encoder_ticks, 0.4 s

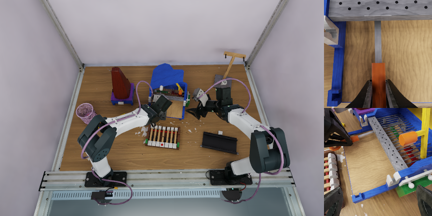R joints 10 84 46 -6 -43 -32, 339 -127 151, 40 76 -51, 88 -47 -2, 80. L joints -46 102 66 -25 -23 -31, 340 49 87, 59 -6 -80, -13 -99 -2, 14. Camera -146 26 968, 50 0 -87, -1 -100 -1
2165,3002,2572,1983,1557,1686,80,1529,3203,2797,1768,1791,1690,14

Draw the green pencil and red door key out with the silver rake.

2165,3002,2572,1983,1557,1686,80,1535,3229,2815,1756,1818,1689,0
